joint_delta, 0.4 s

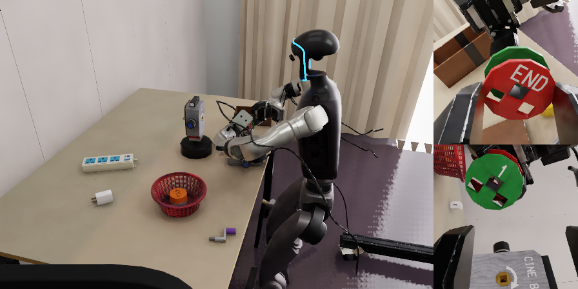R joints -32 -69 48 8 -52 -53 -47, 239 -80 141, 23 97 8, 2 -8 100, 53. L joints -67 52 -81 12 -52 -43 -49, 239 -8 133, -19 -97 -18, -86 25 -44, 38. Camera -97 1120 756, 32 -80 -51, -93 -37 0

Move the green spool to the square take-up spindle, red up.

R376486530518665456723501 L539609490490458472432462
